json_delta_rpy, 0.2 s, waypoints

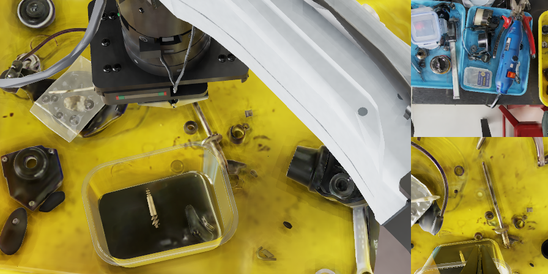R 349 0 76, -1 0 -100, 14 -99 0, 1. L 276 351 304, 46 -2 -89, -2 -100 1, 98. Camera 55 -42 764, 35 2 -94, 4 -100 -1

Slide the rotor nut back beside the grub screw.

{"right": {"position": {"x": 1.4, "y": -6.9, "z": -34.0}, "rotation": {"roll": -0.9, "pitch": 0.6, "yaw": -2.0}}, "left": {"position": {"x": 0.0, "y": -0.1, "z": 0.2}}}
